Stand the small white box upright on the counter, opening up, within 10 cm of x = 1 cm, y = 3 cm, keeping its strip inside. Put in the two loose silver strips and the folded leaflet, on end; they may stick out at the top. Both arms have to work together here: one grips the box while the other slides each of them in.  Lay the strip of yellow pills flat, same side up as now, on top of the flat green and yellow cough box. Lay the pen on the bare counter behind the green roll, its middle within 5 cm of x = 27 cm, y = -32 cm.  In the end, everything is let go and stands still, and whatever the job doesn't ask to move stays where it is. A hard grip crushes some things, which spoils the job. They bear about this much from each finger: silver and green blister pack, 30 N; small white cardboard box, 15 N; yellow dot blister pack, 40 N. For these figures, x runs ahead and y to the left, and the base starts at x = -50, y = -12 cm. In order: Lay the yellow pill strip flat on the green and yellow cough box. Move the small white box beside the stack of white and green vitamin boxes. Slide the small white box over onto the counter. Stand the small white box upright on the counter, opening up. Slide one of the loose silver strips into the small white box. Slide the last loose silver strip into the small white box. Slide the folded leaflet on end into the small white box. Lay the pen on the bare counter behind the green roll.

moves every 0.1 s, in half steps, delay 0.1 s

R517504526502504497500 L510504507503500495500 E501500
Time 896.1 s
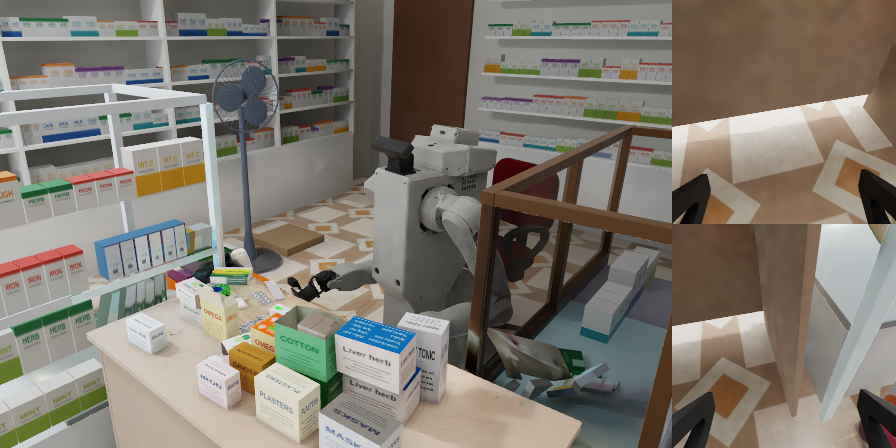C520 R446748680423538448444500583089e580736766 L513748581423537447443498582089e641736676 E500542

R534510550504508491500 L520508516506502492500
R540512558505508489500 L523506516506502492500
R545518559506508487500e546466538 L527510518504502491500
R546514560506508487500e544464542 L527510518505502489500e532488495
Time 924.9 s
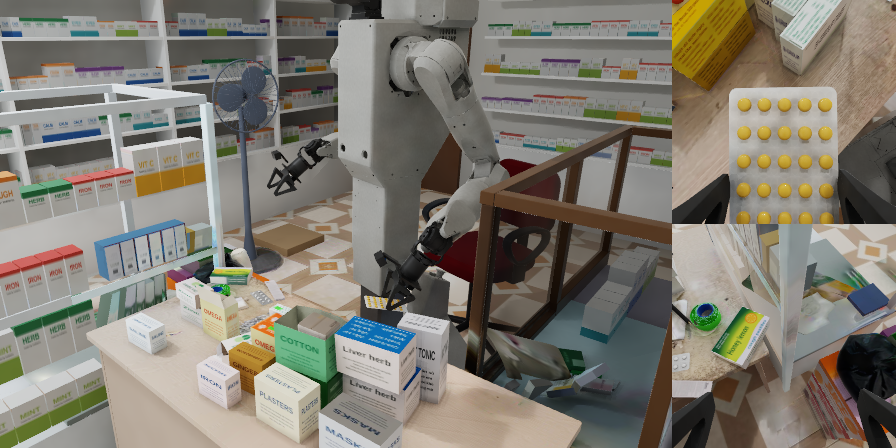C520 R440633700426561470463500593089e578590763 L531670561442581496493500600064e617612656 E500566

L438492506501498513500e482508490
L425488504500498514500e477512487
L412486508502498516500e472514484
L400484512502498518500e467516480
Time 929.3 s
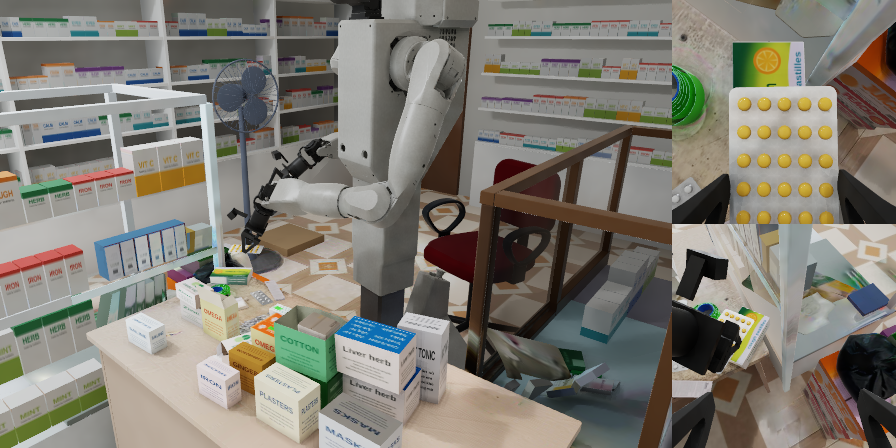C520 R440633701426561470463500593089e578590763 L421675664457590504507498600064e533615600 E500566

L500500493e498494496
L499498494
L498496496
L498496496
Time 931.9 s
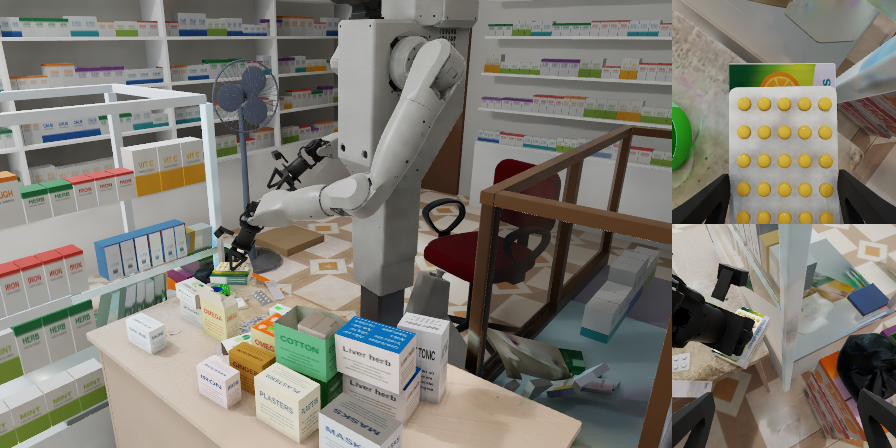C520 R440633701426561470463500593089e578590763 L409690662459591503506500600064e519610604 E500566

L494508506e483486500
L492510504e480486501
L489506502
L486504503
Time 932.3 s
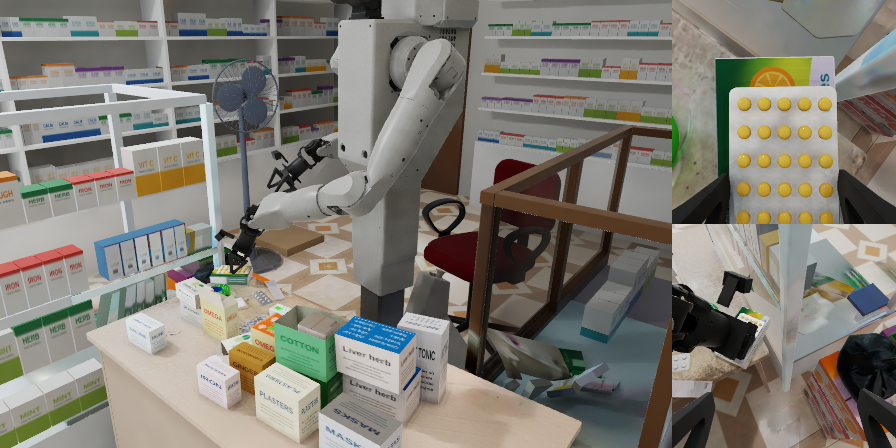C520 R440633701426561470463500593089e578590763 L409693662459591503507500600064e517609604 E500566

L491500506
L496496507
L497494505
L498494503
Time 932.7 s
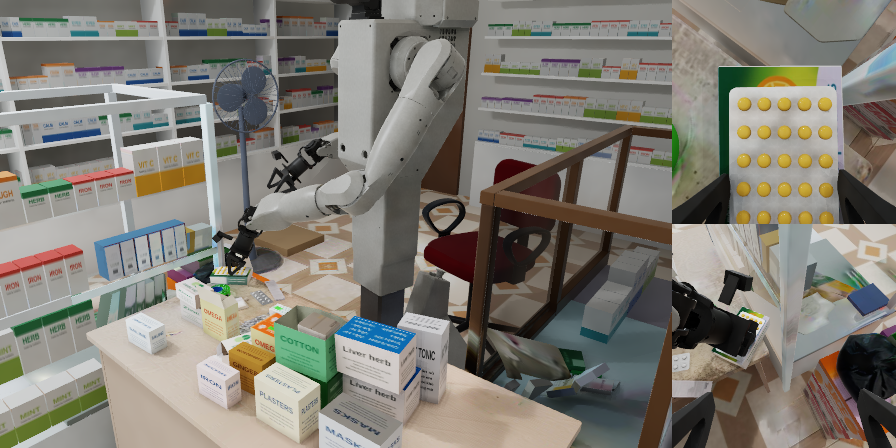C520 R440633701426561470463500593089e578590763 L408694662459591503506500600064e516608605 E500566

L497494505
L497494505
L497494505
L498494506
L497494505
L498494503
L498494503
L498494503
L499496502
L499496502
L499496502
L501496503
L501496503
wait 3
L500498500497500501526
L500498500497500501526
L499496502500500500518
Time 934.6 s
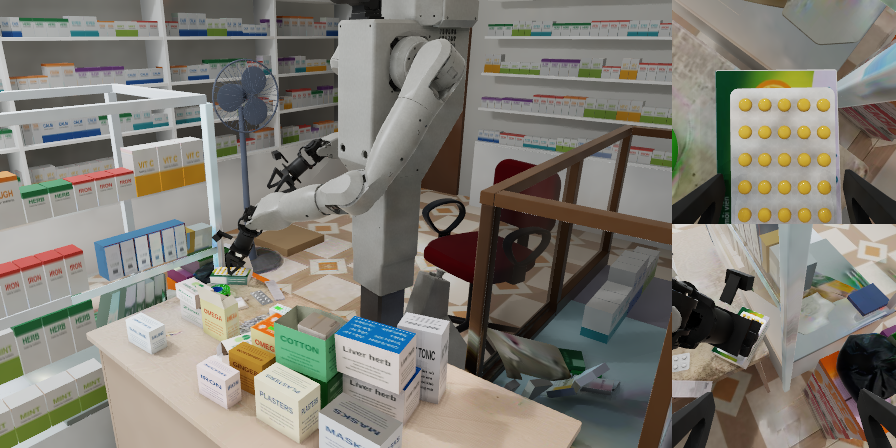C520 R440633701426561470463500593089e578590763 L407693663458591503507500600079e516608605 E500566

hold
hold
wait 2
L521460497501498506500
L537422499500500510500
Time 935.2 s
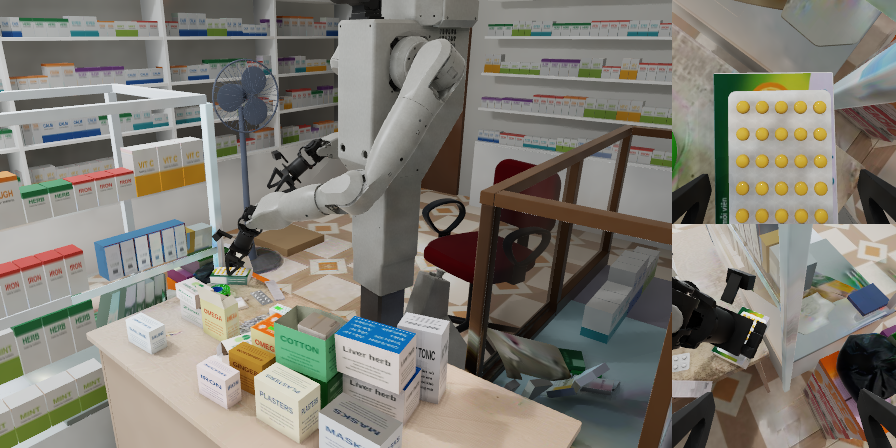C520 R440633701426561470463500593089e578590763 L407691663457590501507502600088e518609603 E500566

L550404500503502517500
L554410488501500520500
L555412487502498523500
L553408490502498526500
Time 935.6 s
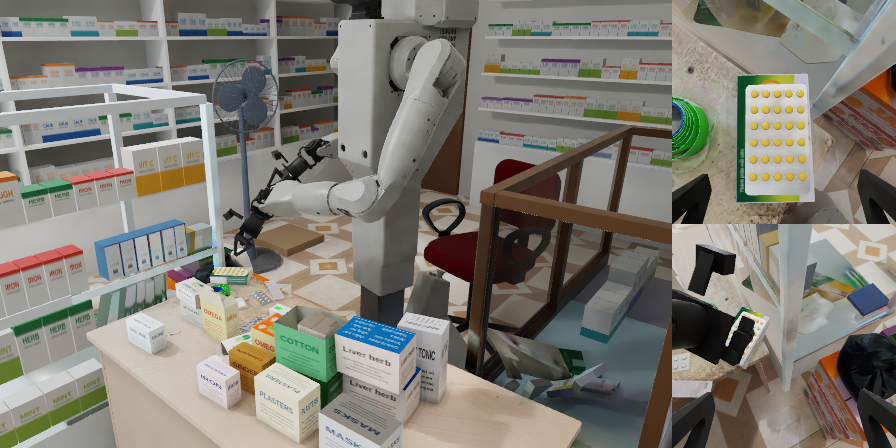C520 R440633701426561470463500593089e578590763 L416671664444583503507501600088e527610593 E500566

L533444494502500516500
L516482494
L502504489
hold
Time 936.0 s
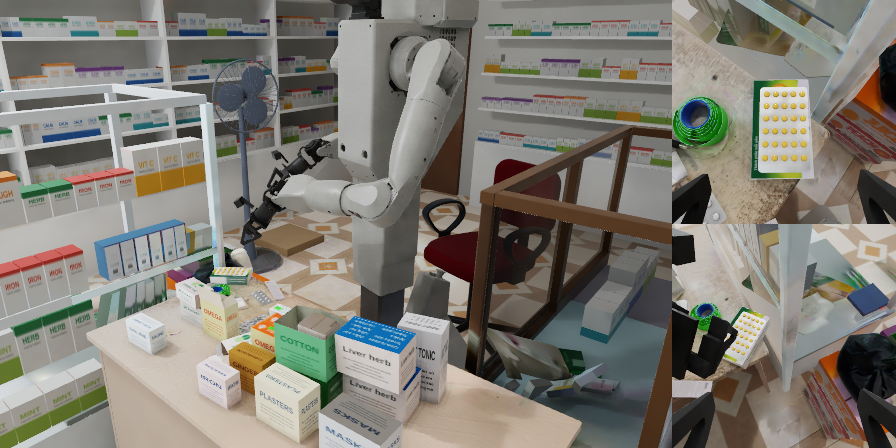C520 R440633701426561470463500593089e578590763 L420664662439579503506501600088e533610587 E500566

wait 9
L499496502e502498501
L495494504504498501500e502500504
L493490507508498503500e508502506
L488484511513498506500e510506510
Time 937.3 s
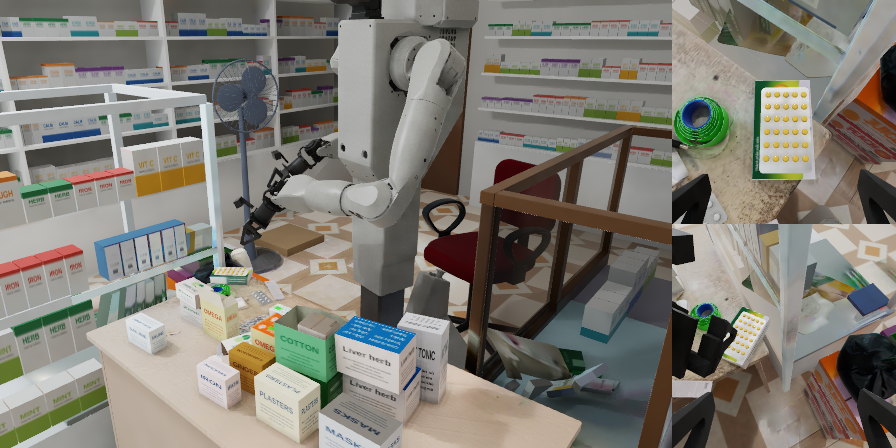C520 R440633701426561470463500593089e578590763 L420664662438578504506499600088e534611588 E500566

L482480512516498508500e514508512
L479478513519496508500e516510516
L476474510520496509500e518512520
L473470511523496513500e521514522
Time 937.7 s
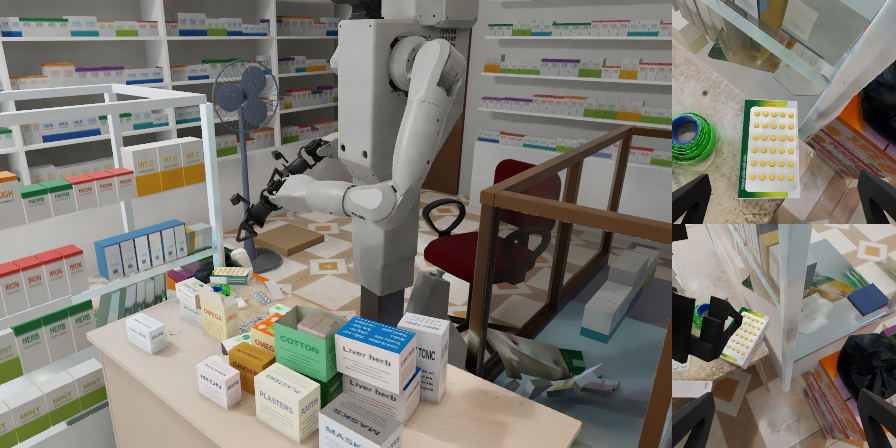C520 R440633701426561470463500593089e578590763 L416660664434574511504489599088e536613590 E500566

L472466510526496515500e526516525
L471464504528494516500e530516527
L471462497527494518500e531518529
L471460490527494521500e533518530
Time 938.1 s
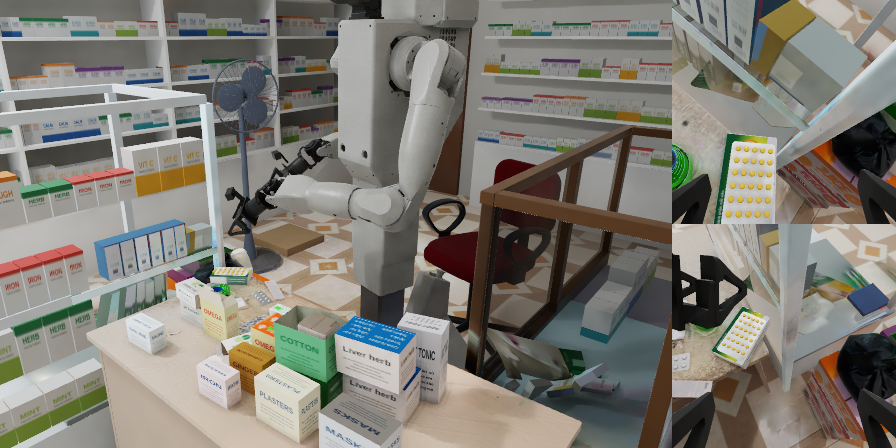C520 R440633701426561470463500593089e578590763 L409653664425563521504472596088e541616594 E500566

L472460481527494521500e538518533
L474460470526492522500e540518534
L478460461525492524500e543518536
L486462452523494527500e546516536
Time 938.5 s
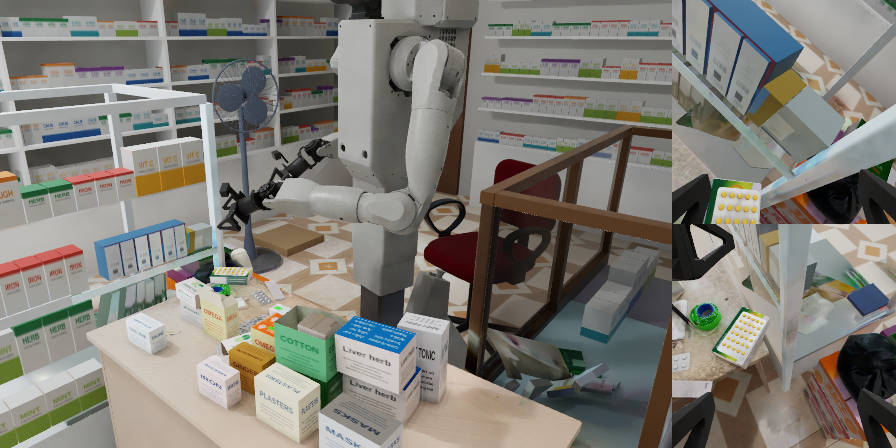C520 R440633701426561470463500593089e578590763 L402643658415544528506456590088e548620600 E500566

L493466442520494528500e549516538
L503472432516492526500e552514538
L512478426514492526500e551512539
L523482424510494528500e554510539
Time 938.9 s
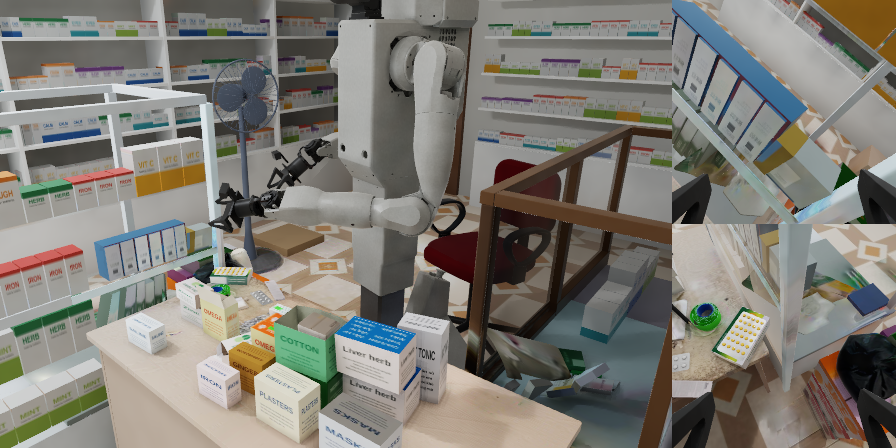C520 R440633701426561470463500593089e578590763 L399635644407522528513447584088e557623606 E500566

L533488419508494527500e555510540
L544498417504494527500e557508541
L556504417500494524500e560506540
L568514421495494521500e560504540
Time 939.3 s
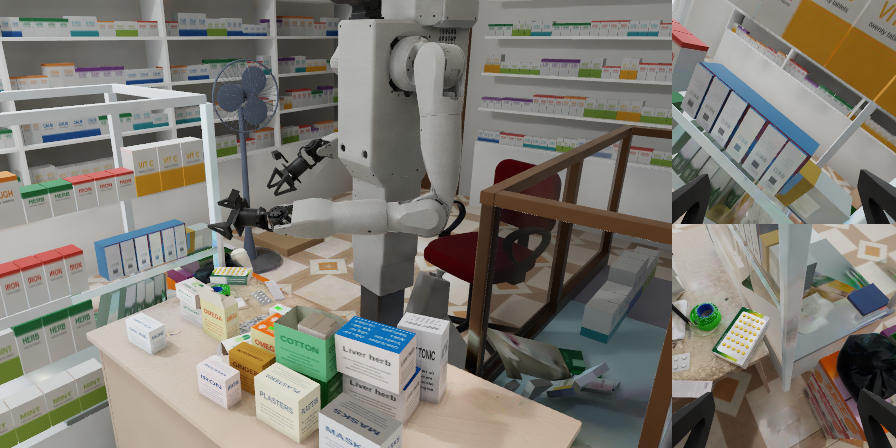C520 R440633700426561470463500593089e578590763 L405631626403500525521448583088e567625613 E500566

L578520425491496520500e561500539
L587526428489498519500e561498539
L593532435487500515500e559496538
L601538440484500513500e559494538
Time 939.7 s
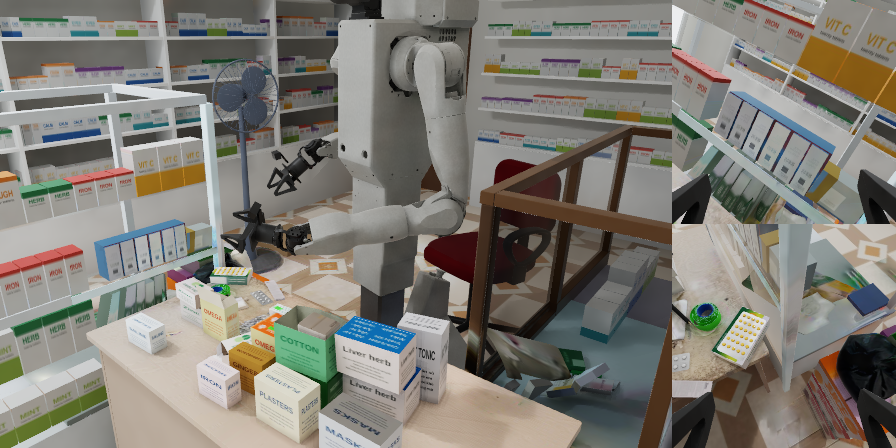C520 R440633700426561470463500593089e578590763 L423634608404486524528460587088e579626621 E500566

L607544449483502510500e559492538
L614550456481504507500e559490538
L617554463481506504500e557488536
L618554469480506501500e555486533
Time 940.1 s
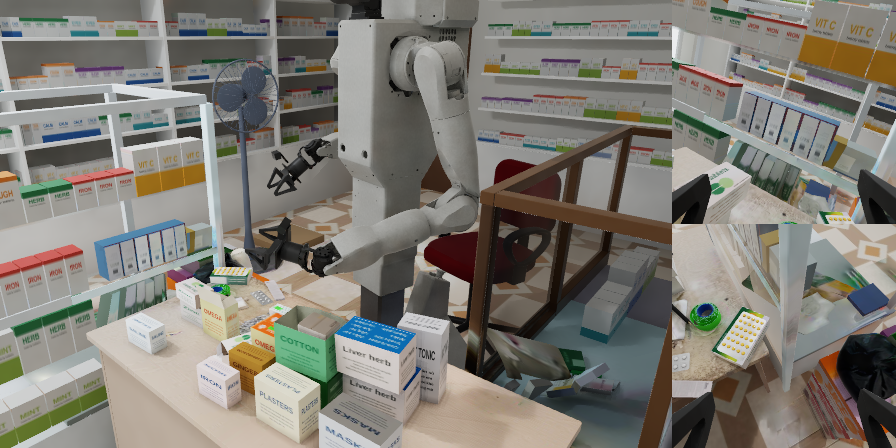C520 R440633700426561470463500593089e578590763 L445643597406483529533475591088e590625627 E500566

L618554476479508498500e554484531
L619554484481508497500e552484530
L618554486482508495500e550482529
L617552492483510493500e547482527
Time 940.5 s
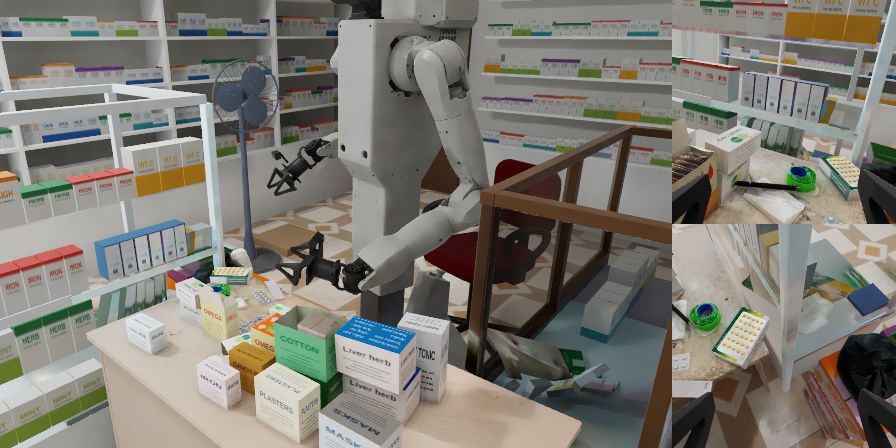C520 R440633700426561470463500593089e578590763 L465652592408488536538488592088e599623631 E500566

L613550494484510492500e543482526
L604544496485510490500e538482523
L598540498488510489500e534482521
L588534502490510490500e531484519
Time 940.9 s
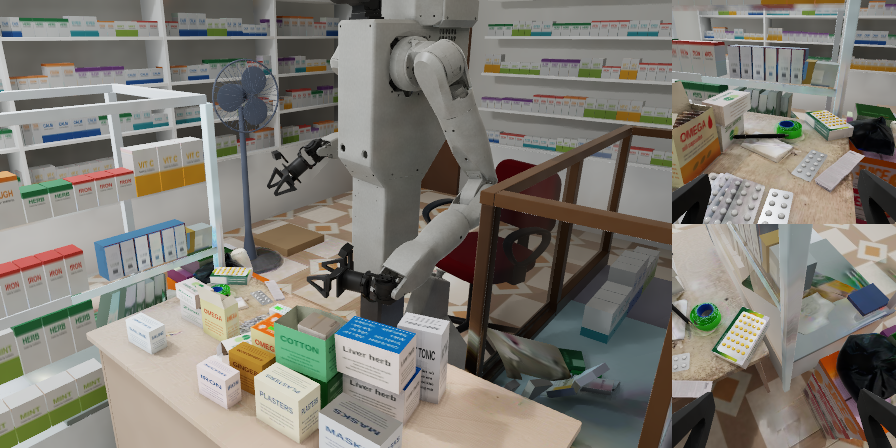C520 R440633700426561470463500593089e578590763 L486661590410499544544496590088e607620635 E500566

L578530502490508493500e528484516
L567524502490506493500e524486514
L554518503494504494500e518488512
L539512502496504495500e513490509
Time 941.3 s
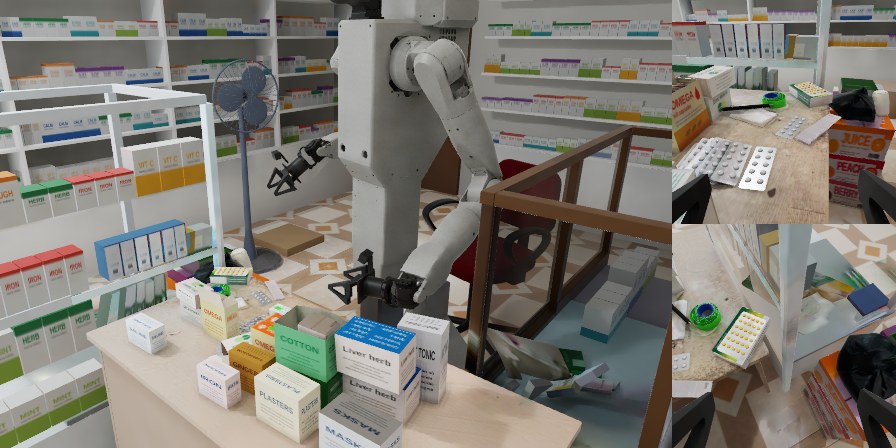C520 R440633700426561470463500593089e578590763 L501667590413507549549500587088e612618638 E500566

L522506503e507494504
L508500503e502496504
L503498502
L502496501
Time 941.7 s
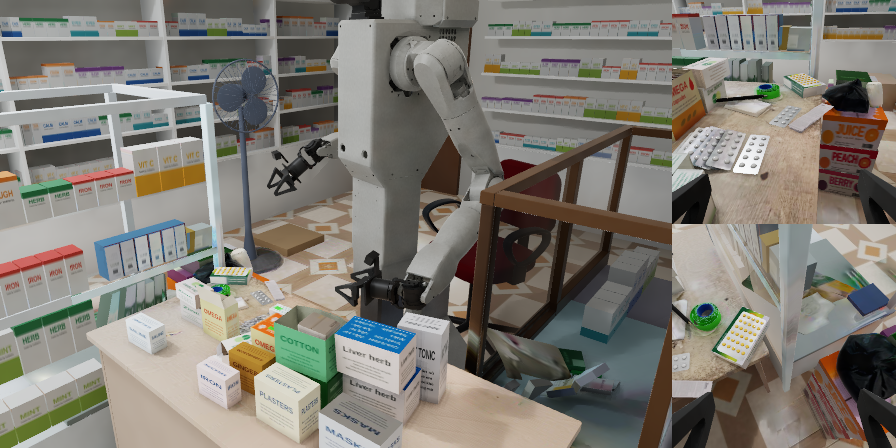C520 R440633700426561470463500593089e578590763 L505669590414509550550500587088e613618639 E500566

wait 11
R499496497e498500499
R499498494e496500499
R498498489498500499500e494504498
R495496482496498499500e492506497
R494496474493498500500e489510495
R492496468493498500500e485514494
R492496461493496500500e482516495
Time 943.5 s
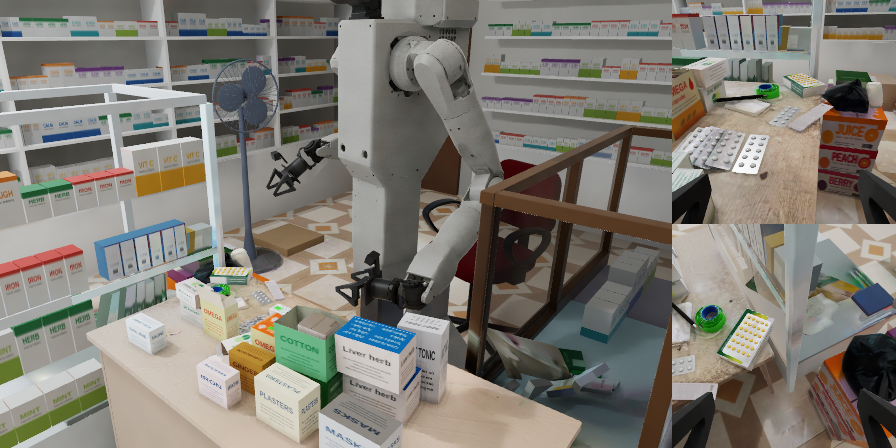C520 R439633697427561468462503592089e576592762 L505669590414509550550500587088e613617639 E500566

R490494457492496502500e479518495
R488494453490496500500e477520494
R490494447488496499500e474522492
R489492444487496501500e471524493
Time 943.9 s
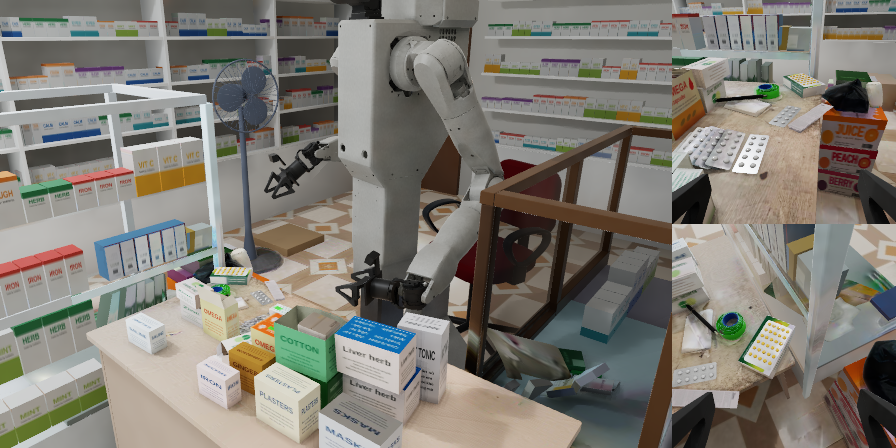C520 R438633688428559462460509591089e572596761 L505669590414509550550500587088e613617639 E500566

R489490437487494501500e470524491
R489490434487494501500e465528491
R488486432486494500500e462530489
R489484427486492500500e460530488
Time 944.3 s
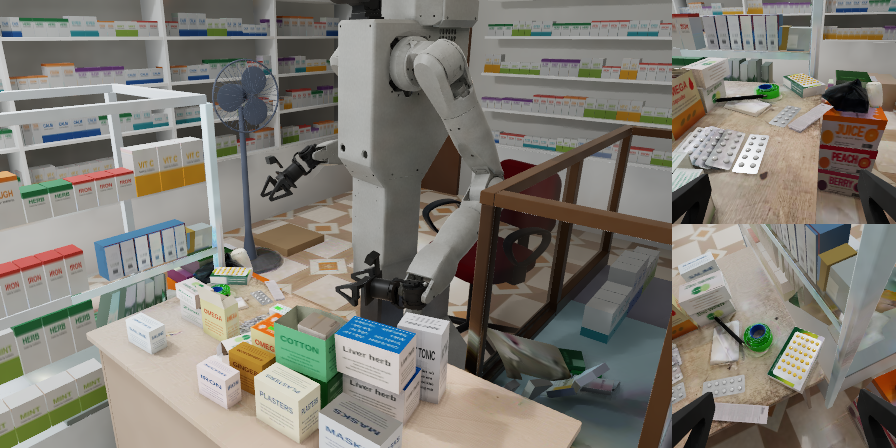C520 R437633677430556455457516589089e567600759 L505669590414509550550500587088e613617639 E500566

R490482426486492500500e458530486
R491482421486492500500e454530486
R493480418486492500500e451530486
R494478416484490502500e450530485
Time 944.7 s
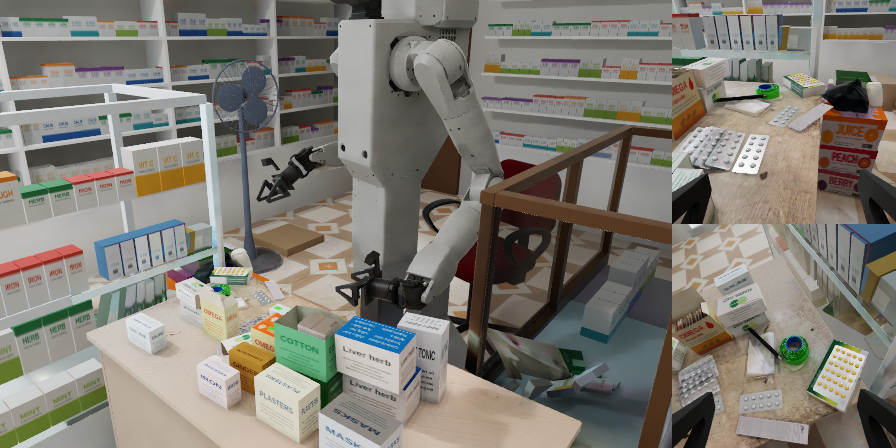C520 R437630660434552445452527583089e559607756 L505669590414509550550500587088e613617639 E500566

R498476414484488502500e448530484
R499476415487488501500e446530483
R501474413487488501500e443530481
R502472412486488500500e439528480
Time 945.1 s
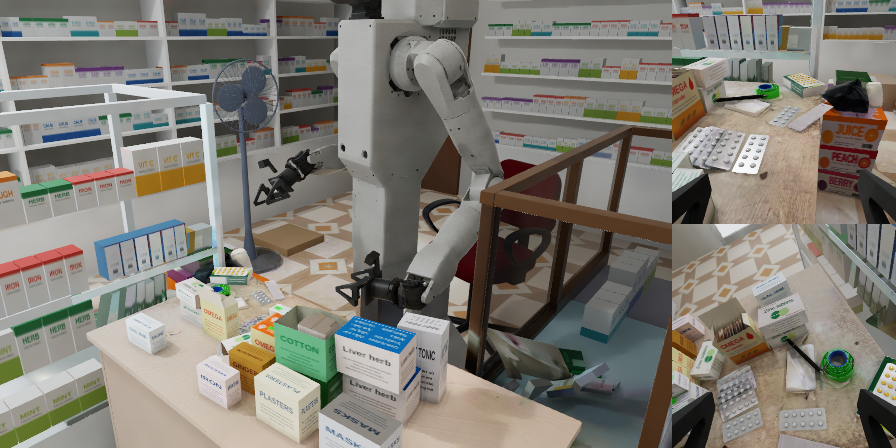C520 R438628645439547436446534577089e551612754 L505669590414509550550500587088e613617639 E500566

R504470411487488498500e437528479
R508470414488488499500e435526478
R509468415489486502500e434524477
R512470414490486500500e431522477
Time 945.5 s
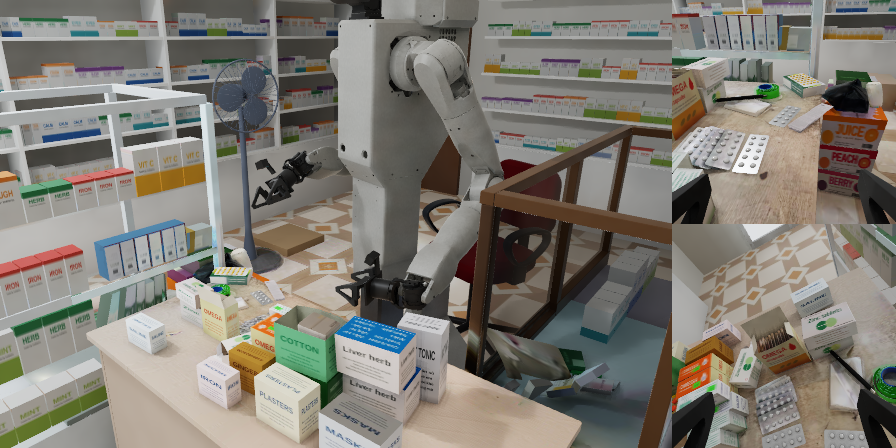C520 R441623628445542427440541569089e539618750 L505669590414509550550500587088e613617639 E500566

R514472418493486500500e429520476
R516470419492484502500e426518477
R517472422493484503500e426514477
R519476426494486501500e426512477
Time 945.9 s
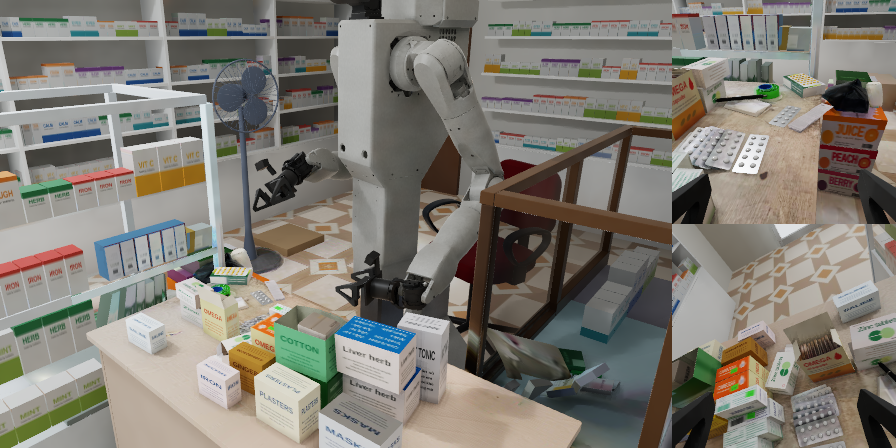C520 R445619612454538419434546559089e527622746 L505669590414509550550500587088e613617639 E500566

R522478428494486501500e425510476
R523478431496484502500e425508476
R522482435499484502500e423504475
R521484440501486503500e423502475
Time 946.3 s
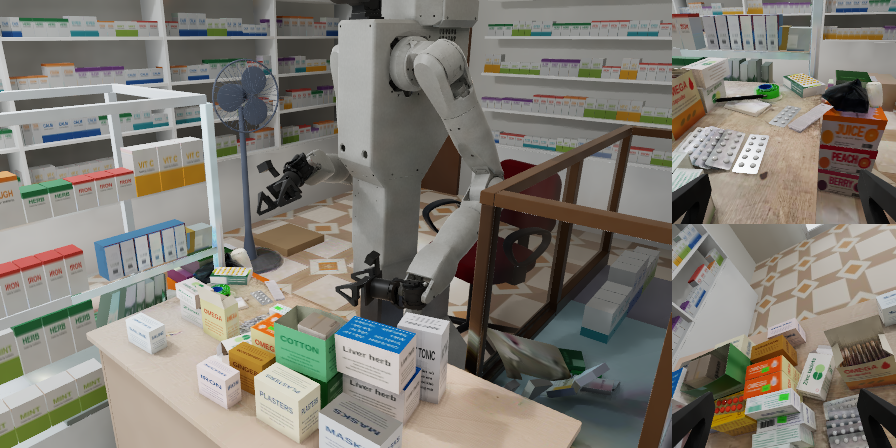C520 R453616596465536413427548549089e512624741 L505669590414509550550500587088e613617639 E500566

R522486442501486503500e422498476
R521492447502486504500e422496476
R518496452504486505500e421492478
R517498456504486505500e422490479
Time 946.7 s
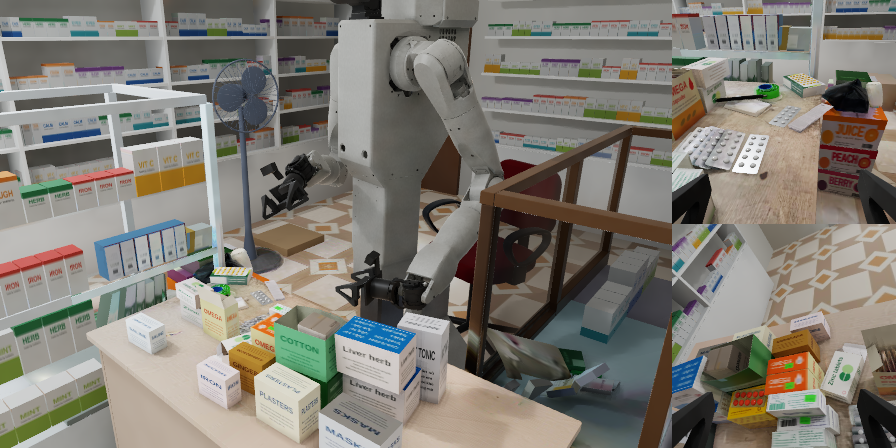C520 R459616585474537411422547542089e498624736 L505669590414509550550500587088e613617639 E500566

R515500460504488505500e425488478
R512504465507488504500e425484478
R511510469508488506500e425482478
R505510475510490507500e426480481
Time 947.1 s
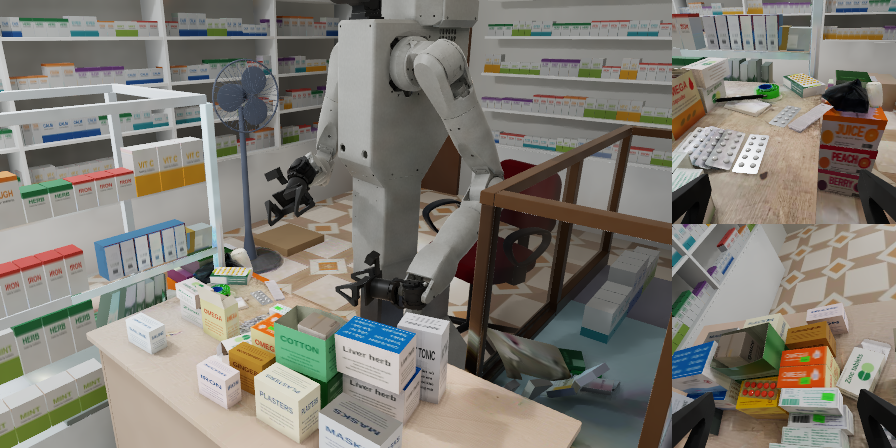C520 R465618578482540410418544536089e485622733 L505669590414509550550500587088e613617639 E500566

R501514477510492507500e427476482
R499516480510492507500e429474483
R494520484510492507500e431472485
R486520488510494507500e432470486
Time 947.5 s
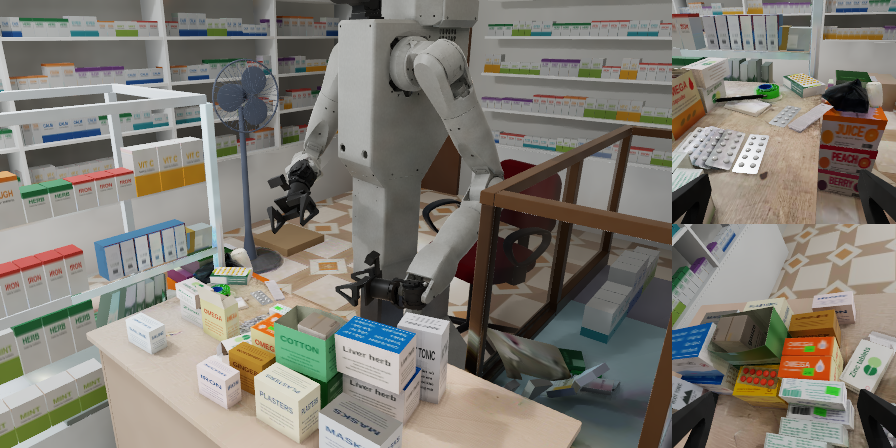C520 R468623575487546412414539534089e472618729 L505669590414509550550500587088e613617639 E500566

R481522492510496510500e434468487
R480524494512496511500e437468486
R478524497512496508500e439466487
R472524498512496508500e440464489
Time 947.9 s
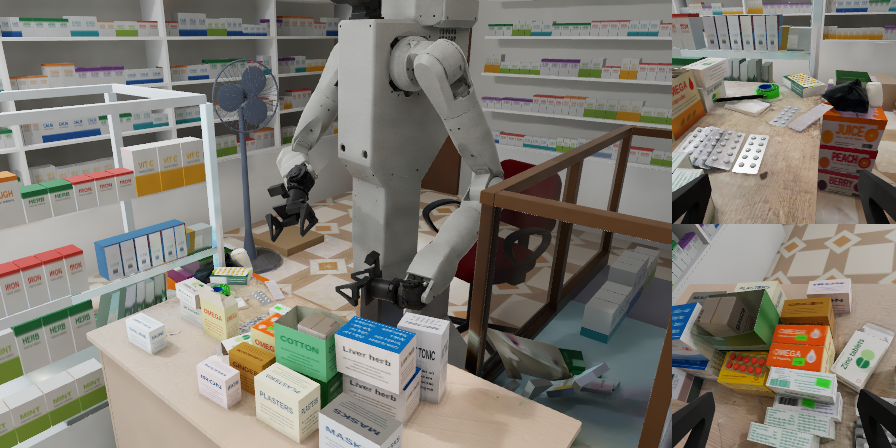C520 R467629574488552416412533533089e462614727 L505669590414509550550500587088e613617639 E500566

R464522503513498509500e442464490
R461524505513500509500e445464489
R462522506510500510500e448462491
R460522509510500510500e450462492
